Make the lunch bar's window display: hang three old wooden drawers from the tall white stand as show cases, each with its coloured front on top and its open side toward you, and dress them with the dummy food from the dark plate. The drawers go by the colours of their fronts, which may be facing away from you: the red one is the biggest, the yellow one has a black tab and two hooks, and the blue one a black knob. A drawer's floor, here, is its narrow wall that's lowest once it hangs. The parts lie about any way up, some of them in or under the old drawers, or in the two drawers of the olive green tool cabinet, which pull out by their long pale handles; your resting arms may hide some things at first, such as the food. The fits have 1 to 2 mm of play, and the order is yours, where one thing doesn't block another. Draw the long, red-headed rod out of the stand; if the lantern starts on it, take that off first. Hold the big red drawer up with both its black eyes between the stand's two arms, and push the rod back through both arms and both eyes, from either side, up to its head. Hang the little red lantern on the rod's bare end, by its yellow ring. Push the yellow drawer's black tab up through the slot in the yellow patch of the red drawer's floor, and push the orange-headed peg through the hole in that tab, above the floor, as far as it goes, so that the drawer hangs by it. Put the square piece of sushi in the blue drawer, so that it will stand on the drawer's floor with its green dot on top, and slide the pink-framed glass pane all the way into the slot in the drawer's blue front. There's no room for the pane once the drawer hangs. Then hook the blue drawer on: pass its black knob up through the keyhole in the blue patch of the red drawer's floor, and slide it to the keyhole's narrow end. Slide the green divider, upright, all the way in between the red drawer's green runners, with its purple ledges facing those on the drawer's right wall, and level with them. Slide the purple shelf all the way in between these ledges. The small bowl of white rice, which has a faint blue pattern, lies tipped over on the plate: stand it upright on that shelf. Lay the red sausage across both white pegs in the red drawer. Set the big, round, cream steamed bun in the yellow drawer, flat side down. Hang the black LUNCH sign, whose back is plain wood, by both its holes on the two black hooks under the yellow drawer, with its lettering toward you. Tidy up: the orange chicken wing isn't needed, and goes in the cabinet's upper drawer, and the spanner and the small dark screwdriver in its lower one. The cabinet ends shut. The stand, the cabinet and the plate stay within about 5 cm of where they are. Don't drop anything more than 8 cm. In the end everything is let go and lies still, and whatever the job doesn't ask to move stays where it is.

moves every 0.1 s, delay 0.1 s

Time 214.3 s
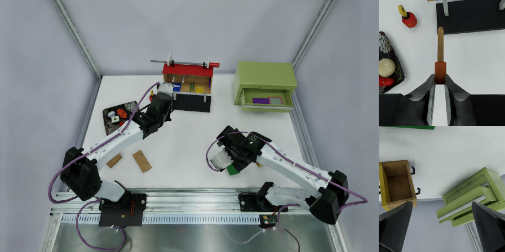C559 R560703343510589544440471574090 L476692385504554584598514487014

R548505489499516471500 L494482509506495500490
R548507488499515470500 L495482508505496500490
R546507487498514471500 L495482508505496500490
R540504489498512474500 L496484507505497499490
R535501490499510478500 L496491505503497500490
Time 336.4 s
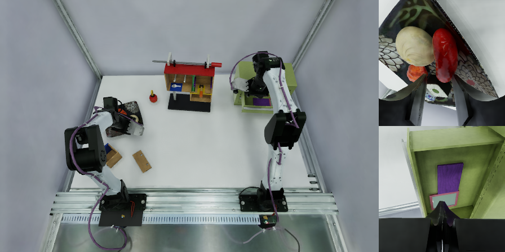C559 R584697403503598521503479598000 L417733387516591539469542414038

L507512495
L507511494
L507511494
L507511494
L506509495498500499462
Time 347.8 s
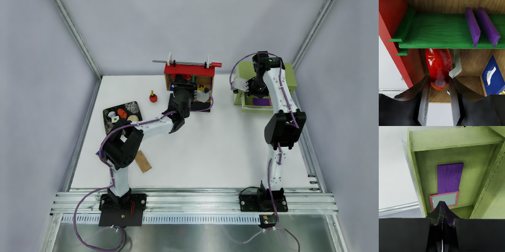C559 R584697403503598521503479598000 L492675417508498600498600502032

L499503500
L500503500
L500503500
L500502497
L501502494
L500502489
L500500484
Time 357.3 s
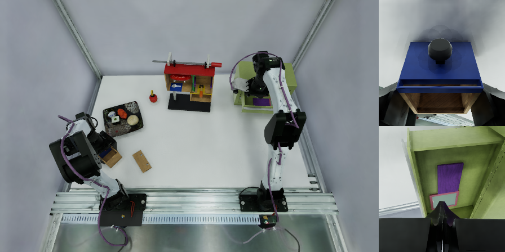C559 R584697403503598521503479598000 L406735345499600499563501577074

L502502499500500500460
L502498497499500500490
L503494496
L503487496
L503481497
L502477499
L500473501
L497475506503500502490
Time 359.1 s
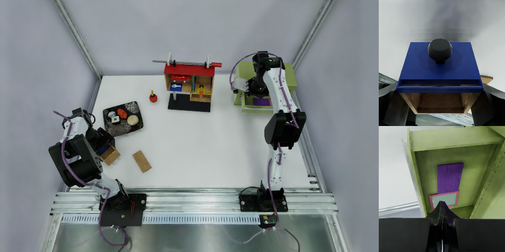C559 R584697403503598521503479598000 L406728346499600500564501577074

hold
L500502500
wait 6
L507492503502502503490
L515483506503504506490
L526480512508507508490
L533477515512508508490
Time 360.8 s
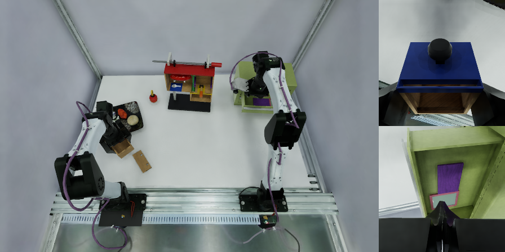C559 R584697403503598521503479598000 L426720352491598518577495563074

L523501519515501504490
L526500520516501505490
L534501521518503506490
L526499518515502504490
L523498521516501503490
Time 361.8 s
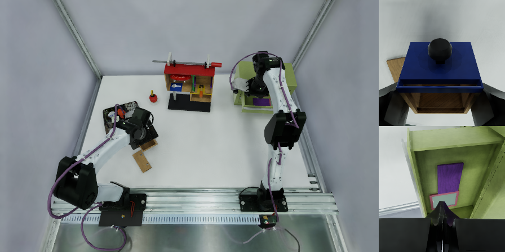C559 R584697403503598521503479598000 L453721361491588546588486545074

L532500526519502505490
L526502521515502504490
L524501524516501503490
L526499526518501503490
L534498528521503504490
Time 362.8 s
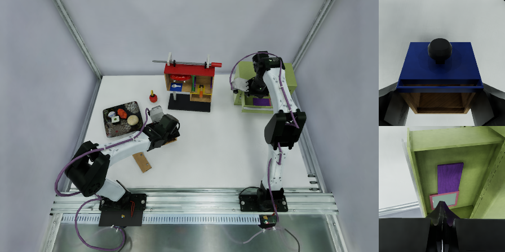C559 R584697403503598521503479598000 L478722371494570571595482526074

L530489525519503502490
L532484529521503501490
L540484531523504502490
L534484526519504501490
L536479529521504500490
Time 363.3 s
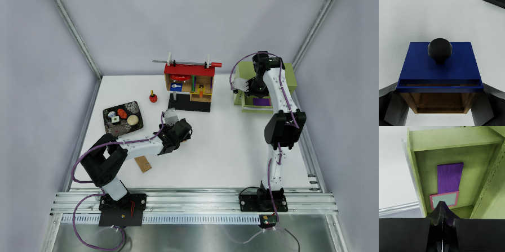C559 R584697403503598521503479598000 L490726375497560580598485514074

L537475531522504499490
L545475533524505500490
L551478530524506501490
L550477529525506501490
L549475530525506500490
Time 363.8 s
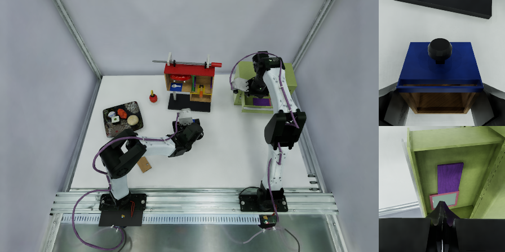C559 R584697403503598521503479598000 L505726381504546589599488501074

L548473530526506499490
L548471530526506499490
L548471528526506499490
L548471526525506499490
L548471524525507499490
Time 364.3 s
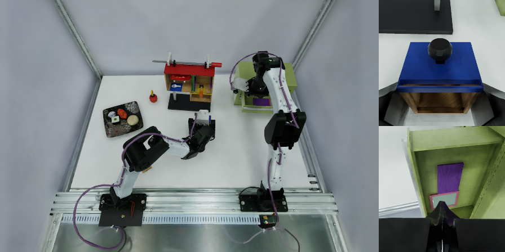C559 R584697403503598521503479598000 L523727388514527595599495487074

L547471523524507498490
L532472517519504497490
L529477515517504497490
L527480513515505497490
L530483513515505496490
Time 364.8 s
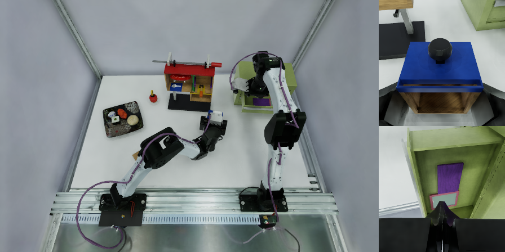C559 R584697403503598521503479598000 L537726394520511597598502479074

L523487509512504497490
L515490505509503496490
L510491503507502495490
L507491503506502494490
L507491503505502494490
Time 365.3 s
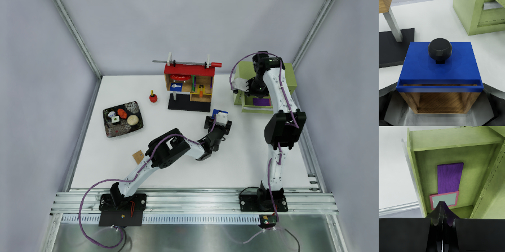C559 R584697403503598521503479598000 L542728397523505597597505477074

L506493503505502495490
L506495503504502495490
L505497503504502496490
L505498502504502496490
L504500502503502497490
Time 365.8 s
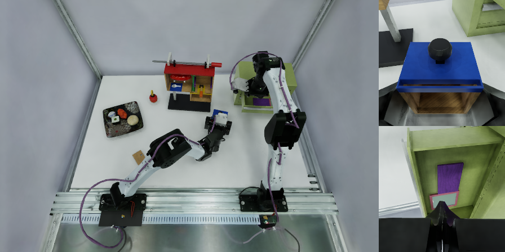C559 R584697403503598521503479598000 L543729397523503597597503477074

L504500502503502498490
L504500502503501498490
L504499501502502499490
L503499501
L502499501502502499518
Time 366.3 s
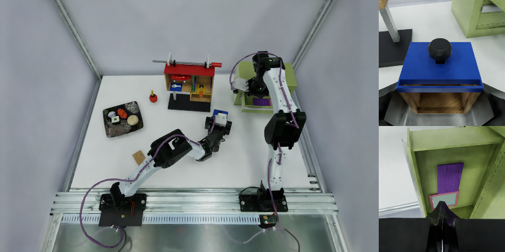C559 R584697403503598521503479598000 L543729397523501597597502477074

L502499501502502499518
L502499501502501499517
L501499501
L501496501
L501494501
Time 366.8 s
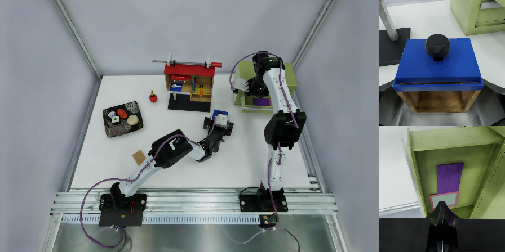C559 R584697403503598521503479598000 L544730397524501597597503476090

L501494501
L501496501
L500497501
hold
hold
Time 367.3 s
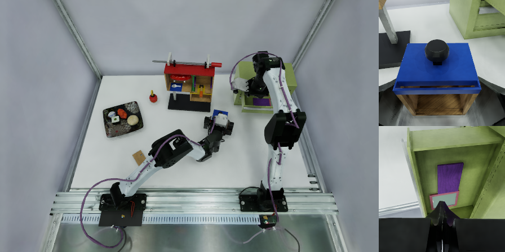C559 R584697403503598521503479598000 L544729397524499597597502476090

hold
R502500500501504501500 L498500498
R504500501502507502500 L497499496
R509500501504514504500 L495499490
R514501502506520506500 L492498484500499500500
R519501501507526508500 L487499472
R520498501509528509500 L484497463499497499500
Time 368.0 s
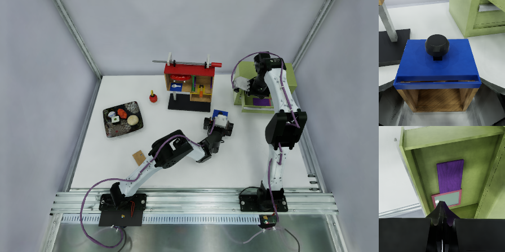C559 R587698403503598522514478597000 L543731395525500597597502475090

R517495502509527509500 L474485463499495498489
R513495503509524509500 L466472468498493496489
R509495504508521508500 L462467476498492495491
R509498503507520508500 L457467482498490494493
R509498502507520507500 L454474483497490495493
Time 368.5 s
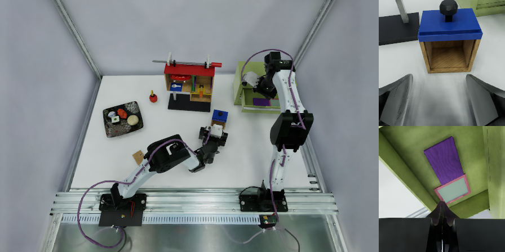C559 R594698404504596527542474587000 L535730382523504597597505476079

R510498501507520507500 L451481480495490497495
R511496501508520507500 L449484483495491498500
R511495502508520507500 L448486487495491498500
R511495503509519507500 L446490491495491499500
R511496504508519507500 L443497494495491500500
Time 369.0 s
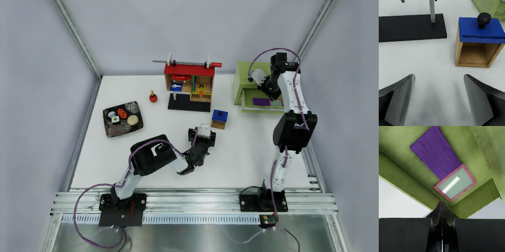C559 R598699403505595531562473574000 L520723376517507598599501483073

R511497503508519507500 L440500498495491501500
R511496504508520507500 L437501501495491501500
R507497504507515506500 L453501501496493500500
R507496504507515506500 L456501499496494500500
R508496503507515506500 L456502498495495500500
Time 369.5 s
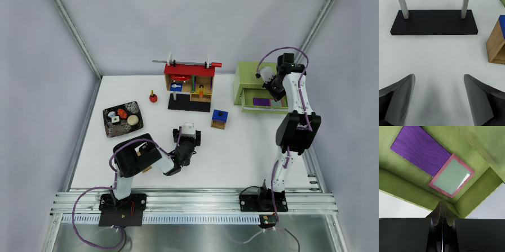C559 R603699404507594534577473558000 L502721376509511599600501491073

R510496503508517506500 L447505497494495502500
R508495503507514505500 L457503498495495501500
R508495503507515505500 L458503497495496501500
R509494504508515505500 L457506495495497501500
R511495504508518505500 L447509495493496502500
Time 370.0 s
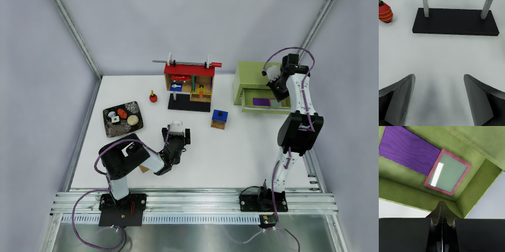C559 R606700404508593536586475544000 L489721376504515599600501496073

R510495503507514504500 L457507496495496501500
R510495504507515504500 L460506496495497501500
R510495503508516504500 L459508494494498501500
R512495503508518505500 L449510493493496502500
R510495503507514504500 L459508494494497502500
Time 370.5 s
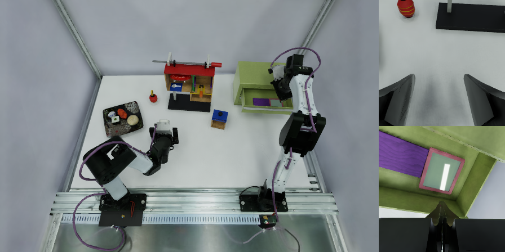C559 R610700404510592538593478529000 L473721376499519598600501501073

R511494504508515504500 L461509493494498502500
R511494504508516504500 L460512492493498503500
R513495504508518504500 L449513491492497504500
R511494504507514503500 L461511492493498503500
R512494503507514503500 L463511492493499503500
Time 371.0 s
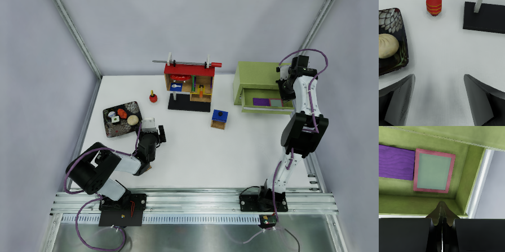C559 R614700405512591540598483511000 L458720377493522597600500507073

R512495503507514503500 L463514491492500503500
R513495503507516503500 L452515490492498504500
R511495503506513502500 L464513489493499503500
R509494503506510501500 L467513491493500503500
R507495503505508500500 L467514493493500502500
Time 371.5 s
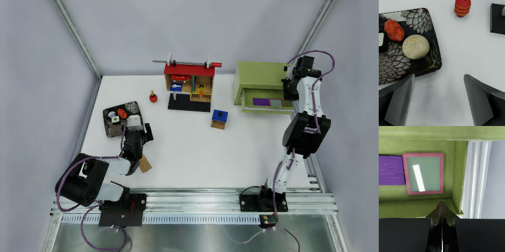C559 R617700405514590541599486497000 L443719377488525596599501512073

R507495503505507500500 L455514494493498502500
R507495502504506499500 L467513492494499502500
R506494503504505499500 L472515495494500502500
R505495502504504499500 L472517499493500502500
R505494503504503499500 L462518503493497501500
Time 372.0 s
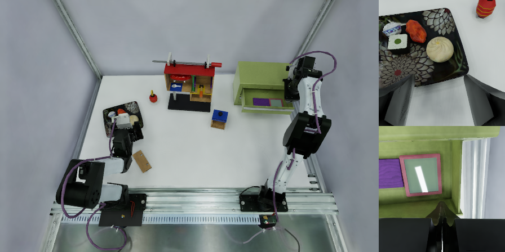C559 R618700405515590541599487492000 L430720379484528595599502516073

R505495503504502499500 L468515503495497501500
R504494503503502499500 L476509509497498501500
R503495502503501499500 L480504512499499501500
R501497501 L477503514499497501500
L477502512500497500500
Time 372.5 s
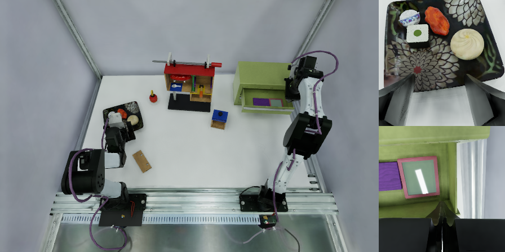C559 R619699405516589544599487490000 L417727380478536591597505522073

L482501510500498500500
L485501508501498500500
R500502500 L488501506501498501500
R500502500 L489501505
R500502500 L488500505500498501500
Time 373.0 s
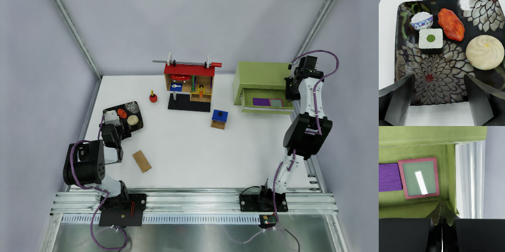C559 R619698406516588545599487490000 L412729383475538589597505525073

R500502500 L487498505
R500502500 L488498506501497500500
L491502502
L494503500
L494501500
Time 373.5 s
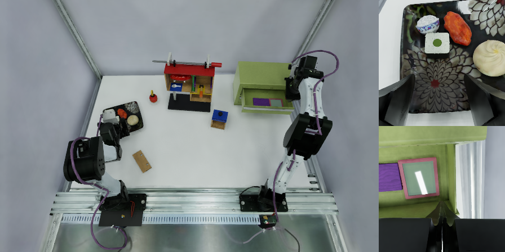C559 R619698406517588545599487490000 L409730385473538589596505527073

L495498500
L495498501
L496498501
L496498501
L497498500
L498499501
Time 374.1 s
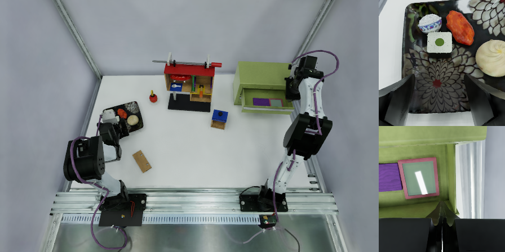C559 R619698406517588545599487490000 L408730385473538588596505528073

hold
hold
hold
hold
hold
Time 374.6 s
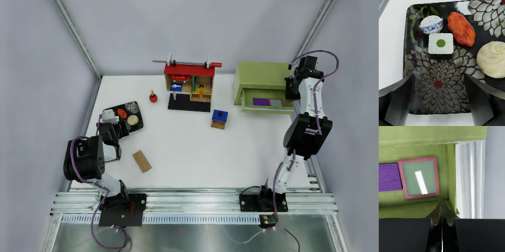C559 R619698406516588544599487490000 L407730385472538588596505528073

L498502507500500500494
L496503515500501500494
L494506521500501500489
L494508523500500500489
L496508519500500500491
L497507515
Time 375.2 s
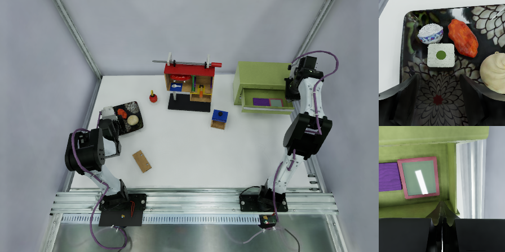C559 R619699405516588544599487490000 L405732391473538588596505528059

L498504510
L498502508
L499502505
L499502504
L499502502
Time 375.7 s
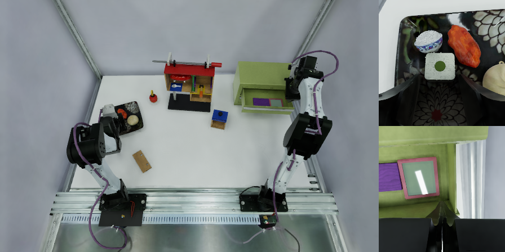C559 R619699406516588544599487490000 L405734395473538588596505528058

hold
hold
hold
L500500499500500500494
L501501499500500500494
L500501499500500500489
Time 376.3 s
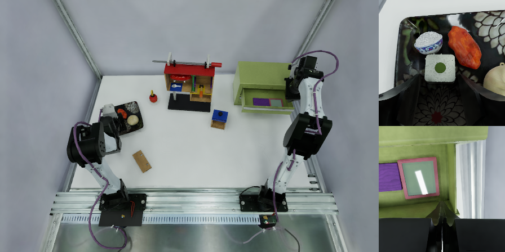C559 R619699406516588544599487490000 L404734396473538589596505528054

L500501499500500500489
L500501499499500500489
L501501499499500500489
L501501499499500500489
L500501499499500500489
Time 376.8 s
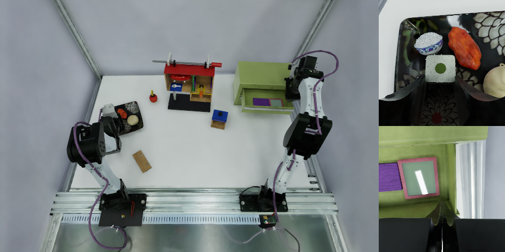C559 R619699406516588544599487490000 L404734396473537589596505528039

L501501499499500500494
L501501499499500500494
L501500498498500500494
L501499497498500500504
L501492497
L501485497
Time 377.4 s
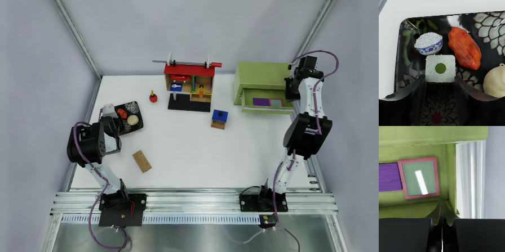C559 R619699406516588544599487490000 L404734396473537589596505528039

L501481497
L500478500
L499477502
L500479502502500501500
L500483502
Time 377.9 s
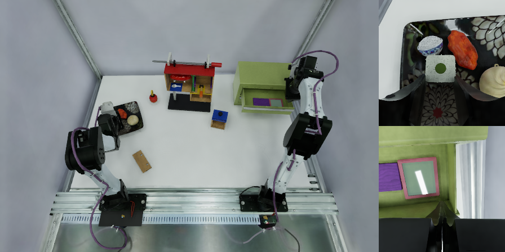C559 R619699406516588544599487490000 L405729395473539588596505528039

L500486502
L499489502
L499489502
L499488503
L499487503
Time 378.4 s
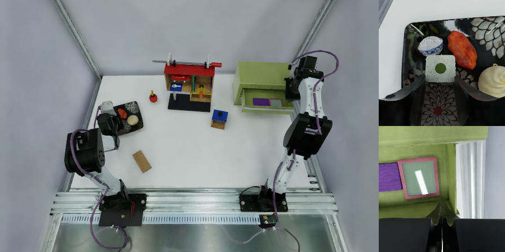C559 R619699406516588544599487490000 L405729395473540587596505528039

L499488503
L499491503
L500497501
hold
L500502499
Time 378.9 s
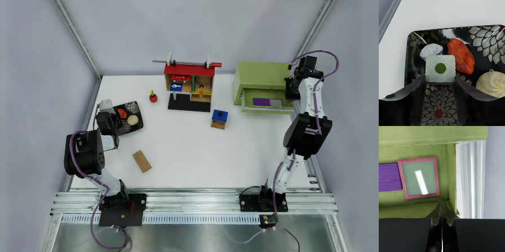C559 R619699406516588544599487490000 L404725396473537589596505528039

L500502499
L500502499
L500502499
L500502499
L500502499
L500502499
hold
L500502499
L507501495499499499500
L513500492
L525496485
L536494478
L539495474499498498500
L539497475499497498500
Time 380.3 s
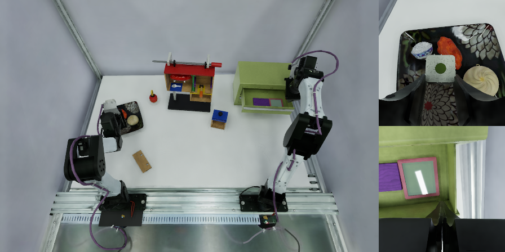C559 R619699406516588544599487490000 L412721393474535590596506526039

L537501476499496498500
L537503477499496498500
L524506481498496498500
L524506484500497498500
L527508486501498498500
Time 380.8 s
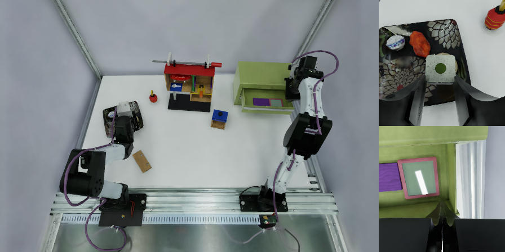C559 R619699406516588544599487490000 L429717388477532592597505523039

L536509485502499498500
L531505489503500497500
L528504492505499497500
L528506494505499497500
L535510493505500497500
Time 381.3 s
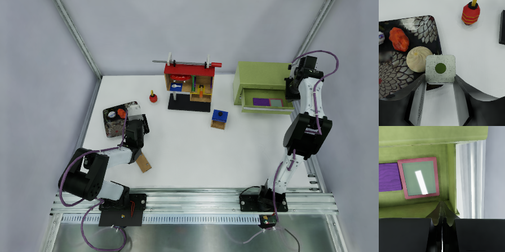C559 R619699406516588544599487490000 L442717386481529594598503519039

L532512493503501498500
L529511494504500498500
L530510494504500498500
L538511494505502498500
L531509495504501498500
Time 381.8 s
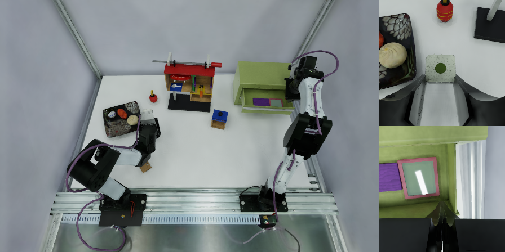C559 R619699406516588544599487490000 L457720384487525596599503512039

L531505498505501497500
L533501500506501496500
L543501501507502496500
L536501501506502496500
L535502500506501496500
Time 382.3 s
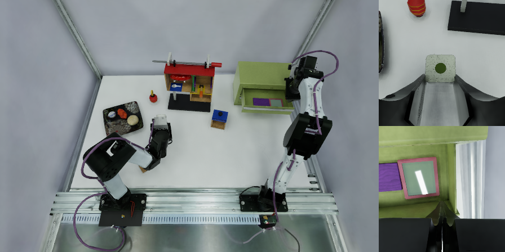C559 R619699406516588544599487490000 L472723382495522597600503505039

L535501500506501496500
L542503499506502497500
L536503498504502498500
L534504498504502498500
L534505499505502498500
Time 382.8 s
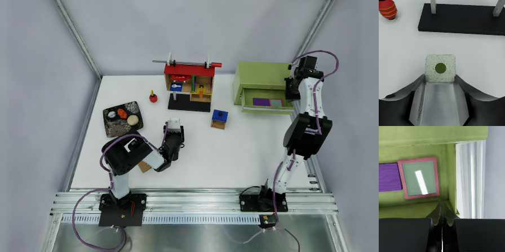C559 R619699406516588544599487490000 L487724381501517599600501499039

L542507498505503499500
L535508497504503500500
L534506497504503500500
L535505498505503500500
L541508497505504501500
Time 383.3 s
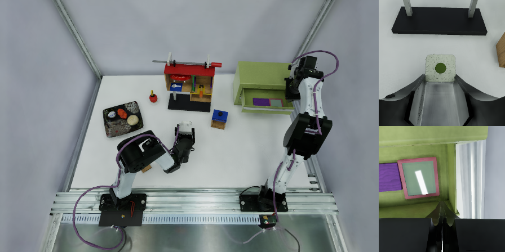C559 R619699406516588544599487490000 L502725381507511599600500493039

L535509496503504501500
L534509495503504501500
L535508496504503501500
L542510496505504501500
L535512495503504502500
